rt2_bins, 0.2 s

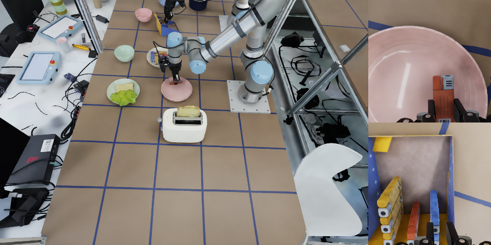R 561 -222 107, 24 9 -97, -35 94 0, 18. L 473 305 46, -2 4 -100, 27 -96 -4, 25. Camera 456 1138 999, -4 -49 -87, -100 -1 5

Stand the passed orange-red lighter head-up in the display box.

0 127 136 132 134 128 124 157 130 120 133 120 128 111 254
